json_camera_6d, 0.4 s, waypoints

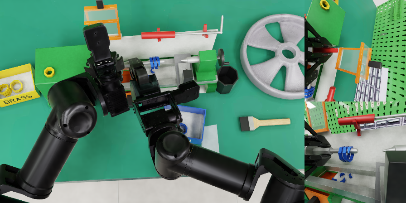R -52 -103 1051, -32 -69 65, 4 68 73, 19. L -134 -123 960, -25 -49 83, 95 -29 12, 13. Camera 1089, 0 -35 -94
{"right": {"position": [-0.052, -0.103, 1.051], "rotation": [0.945, -0.265, 0.191, 0.041, 0.677, 0.735], "gripper": 0.019}, "left": {"position": [-0.134, -0.123, 0.960], "rotation": [-0.183, -0.822, -0.540, 0.950, -0.289, 0.117], "gripper": 0.013}}

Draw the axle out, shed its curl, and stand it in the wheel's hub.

{"right": {"position": [-0.023, -0.080, 1.032], "rotation": [0.944, -0.265, 0.194, 0.039, 0.678, 0.734], "gripper": 0.000}, "left": {"position": [-0.134, -0.123, 0.960], "rotation": [-0.182, -0.822, -0.540, 0.950, -0.288, 0.118], "gripper": 0.000}}
